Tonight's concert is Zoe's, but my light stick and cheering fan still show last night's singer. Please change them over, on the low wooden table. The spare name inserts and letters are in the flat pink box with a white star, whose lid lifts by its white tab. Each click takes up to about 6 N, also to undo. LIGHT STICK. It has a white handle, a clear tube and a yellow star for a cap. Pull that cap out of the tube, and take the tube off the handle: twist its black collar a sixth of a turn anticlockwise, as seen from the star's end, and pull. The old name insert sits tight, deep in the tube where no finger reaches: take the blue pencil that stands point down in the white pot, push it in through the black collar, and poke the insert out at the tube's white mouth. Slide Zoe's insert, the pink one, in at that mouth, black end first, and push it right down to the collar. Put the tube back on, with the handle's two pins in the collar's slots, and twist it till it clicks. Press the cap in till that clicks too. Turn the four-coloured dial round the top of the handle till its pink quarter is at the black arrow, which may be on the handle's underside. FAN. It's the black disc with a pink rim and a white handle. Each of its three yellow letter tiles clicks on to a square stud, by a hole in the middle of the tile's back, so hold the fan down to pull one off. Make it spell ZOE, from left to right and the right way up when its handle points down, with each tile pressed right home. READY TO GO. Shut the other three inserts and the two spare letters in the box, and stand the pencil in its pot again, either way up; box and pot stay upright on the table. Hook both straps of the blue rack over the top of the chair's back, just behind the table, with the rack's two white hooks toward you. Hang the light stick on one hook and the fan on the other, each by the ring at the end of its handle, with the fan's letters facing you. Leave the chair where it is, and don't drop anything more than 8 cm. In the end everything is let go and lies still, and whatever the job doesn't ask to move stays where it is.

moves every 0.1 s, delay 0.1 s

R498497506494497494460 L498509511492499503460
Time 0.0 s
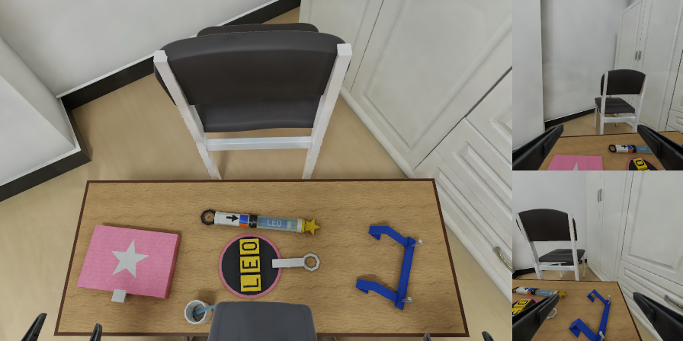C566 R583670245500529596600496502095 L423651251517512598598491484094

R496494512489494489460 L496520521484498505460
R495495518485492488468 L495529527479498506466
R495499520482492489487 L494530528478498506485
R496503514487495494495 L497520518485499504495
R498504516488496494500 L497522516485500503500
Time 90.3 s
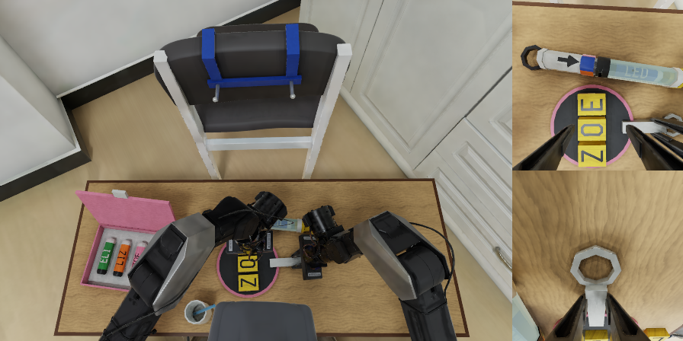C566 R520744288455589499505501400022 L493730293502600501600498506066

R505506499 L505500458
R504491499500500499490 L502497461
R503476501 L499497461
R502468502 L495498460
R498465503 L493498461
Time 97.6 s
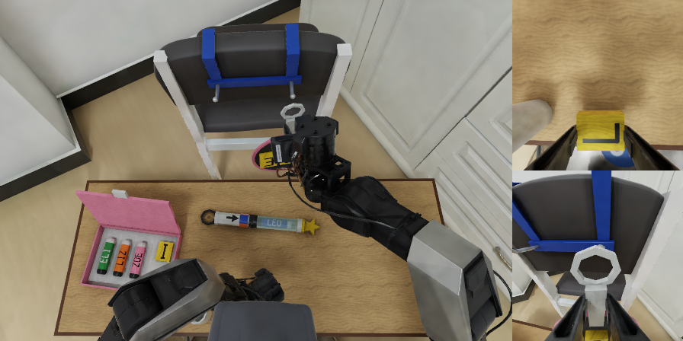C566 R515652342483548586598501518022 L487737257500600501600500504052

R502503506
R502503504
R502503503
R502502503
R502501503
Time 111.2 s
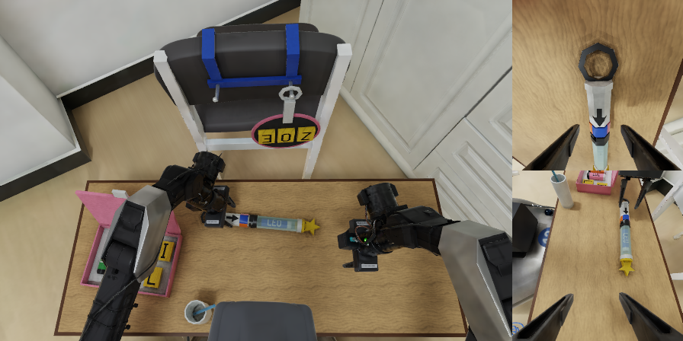C566 R547710288466594499499500600059 L479733318541591496511500599053

hold
hold
hold
hold
hold
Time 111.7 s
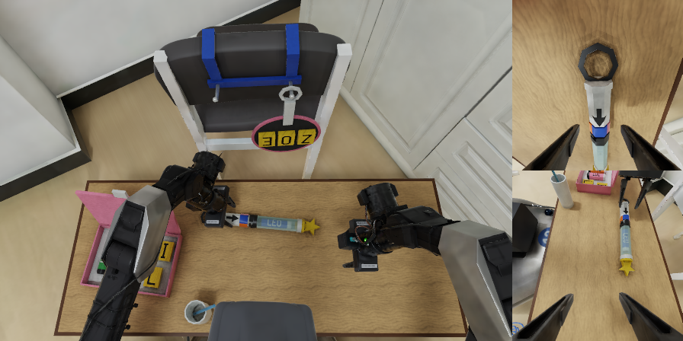C566 R547710288466594499499500600059 L479733318541591496511500599053

hold
hold
hold
hold
hold
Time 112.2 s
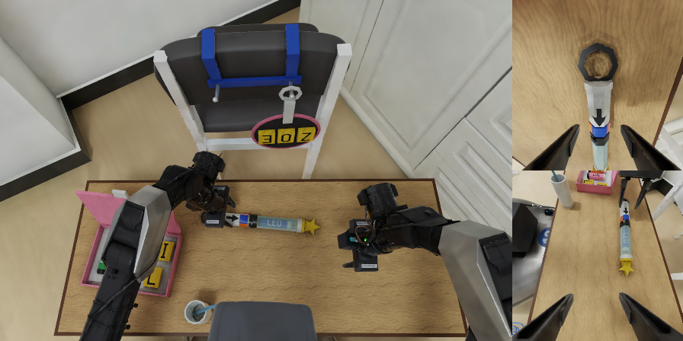C566 R547710288466594499499500600059 L479733318541591496511500599053

hold
hold
hold
hold
hold
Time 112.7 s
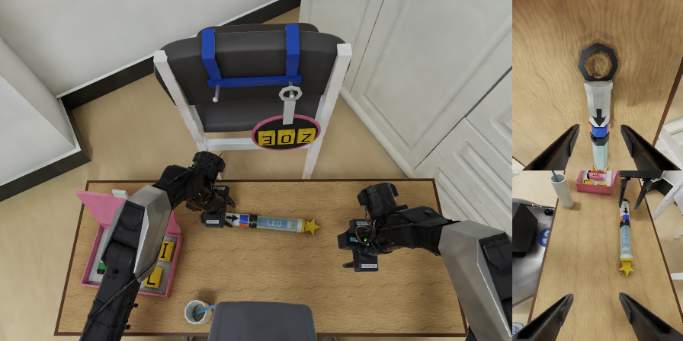C566 R547710288466594499499500600059 L479733318541591496511500599053

hold
hold
L499509498499500501500
L498518496
L498522496
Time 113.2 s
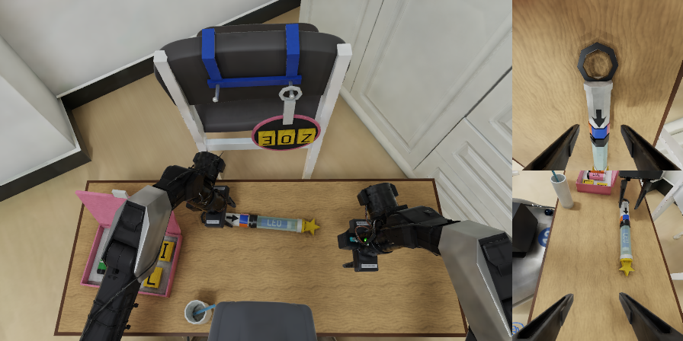C566 R547710288466594499499500600059 L479735319541591497510499599053

L497521495
L497517493
L498513493
L499512495
L499514497
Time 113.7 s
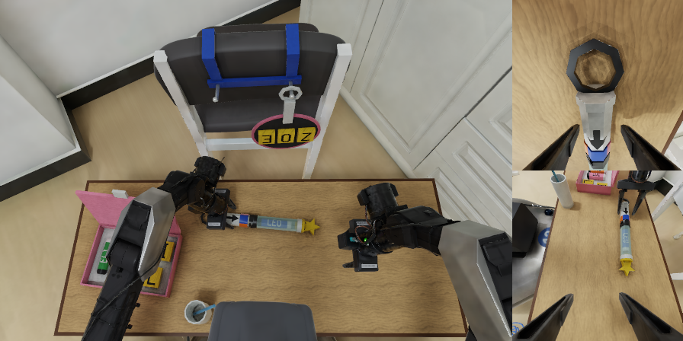C566 R547710288466594499499500600059 L479741319541591497510499600053

L499510498499500500500
L499504500
L500499500501500500465
L500499499501501500465
L500498499500501500479
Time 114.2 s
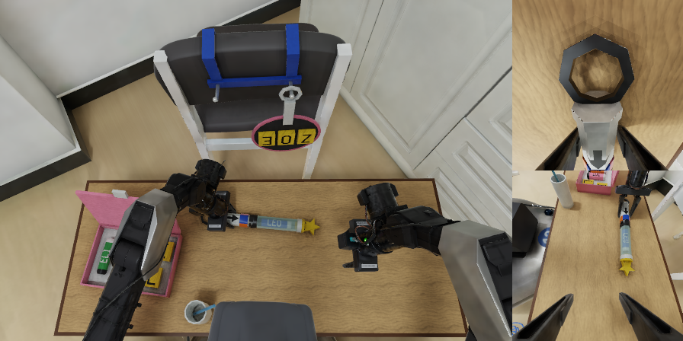C566 R547710288466594499499500600059 L479744319541591497509499600036

L499499497499501501487
L499500497499501501487
L500500497499501500487
L501483497
L501467498500500501490
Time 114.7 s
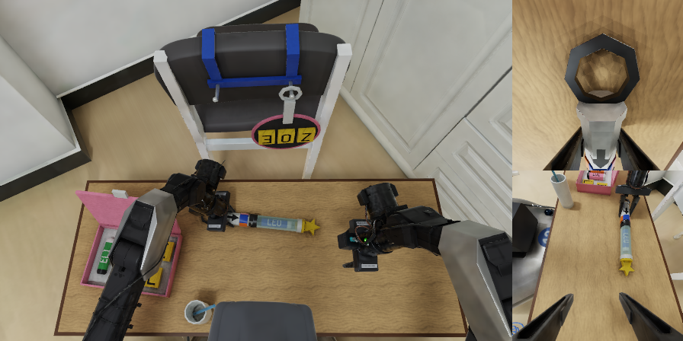C566 R547710288466594499499500600059 L478744318541591496510500599032

L502470503
L505480504
L505492502
L504497500
L504496501
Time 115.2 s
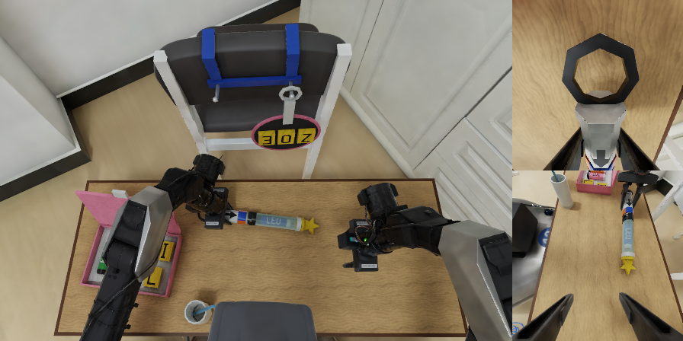C566 R547710288466594499499500600059 L478737318539592496510500599032

L504496501
L503497501
L502497500
L501497501
L501498501
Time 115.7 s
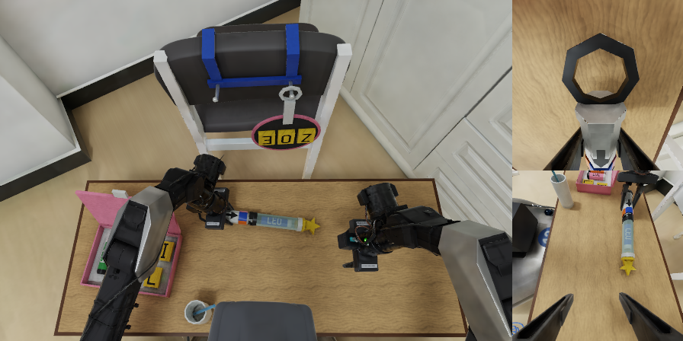C566 R547710288466594499499500600059 L478736318540592496510500599032

hold
hold
hold
hold
hold
